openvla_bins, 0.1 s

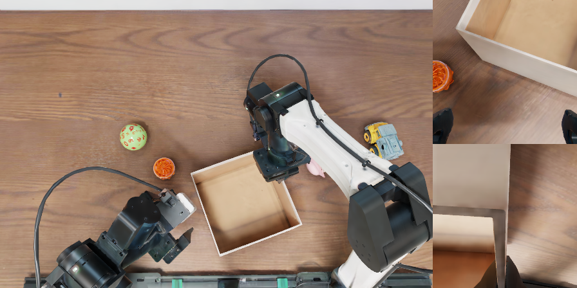R 139 75 806, 9 58 81, 94 -31 12, 3. L -85 148 745, 45 -17 88, 67 72 -20, 82. Camera 879, 1 -33 -94

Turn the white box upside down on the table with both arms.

128 128 128 128 128 128 4 128 128 128 128 128 128 230
